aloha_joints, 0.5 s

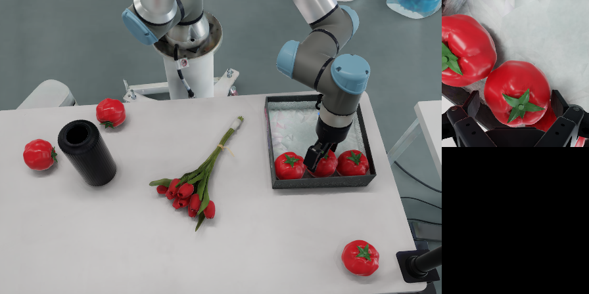R joints 166 -114 -104 -46 83 184, 306 551 56, 15 7 -99, -93 35 -12, 88. Camera 834 496 973, -44 -19 -88, -41 91 1
[2.899, -1.987, -1.821, -0.801, 1.447, 3.218, 1.00]

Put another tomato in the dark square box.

[2.904, -1.942, -1.796, -0.870, 1.446, 3.223, 1.00]
